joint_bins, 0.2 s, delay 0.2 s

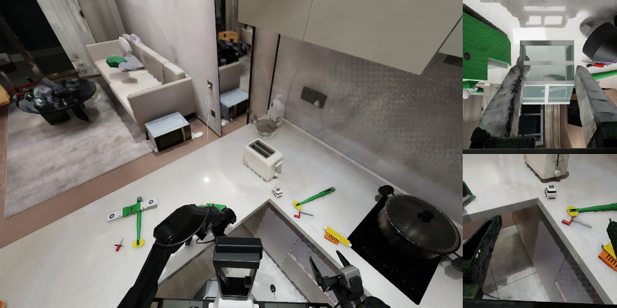R joints 3 18 -8 -9 10 -4, 160 -295 271, 96 22 -18, 23 -97 3, 89. L joints -43 129 -83 45 43 78, 334 172 68, 33 52 -79, -84 54 0, 44. Camera -50 2 966, 70 3 -72, 4 -100 0

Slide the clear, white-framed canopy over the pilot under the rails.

137 173 104 114 144 120 222 159 124 106 142 74 147 76
